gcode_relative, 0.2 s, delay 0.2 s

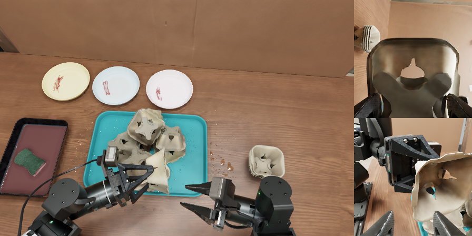R 169 -69 260, 20 97 -14, 98 -20 -3, 37. L 214 24 246, 46 -89 -3, 6 0 100, 61. Camera 51 -42 847, 47 2 -88, 7 -100 2

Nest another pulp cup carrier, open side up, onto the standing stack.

T1 G91 G1 X2.3 Y10.1 Z-1.7 A0.0 B-0.1 C-0.2 S37.9
T2 G91 G1 X0.0 Y0.0 Z0.0 A0.0 B0.0 C0.0 S20.6
